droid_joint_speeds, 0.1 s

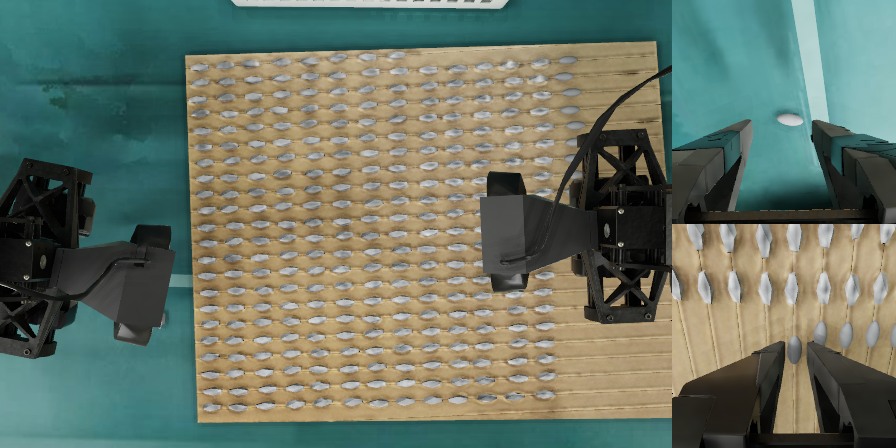R joints -3 -2 44 -5 46 -3, 30 -195 33, 7 2 -100, 100 5 7, 6. L joints -1 -15 55 1 52 9, -4 268 51, 1 4 -100, -98 18 0, 29. Camera -5 10 686, 5 3 -100, 1 -100 -3

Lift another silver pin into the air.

[0.00, -0.02, 0.01, 0.00, 0.01, 0.00, 0.95, -0.03, -0.10, 0.14, 0.02, -0.09, 0.09, 0.49]
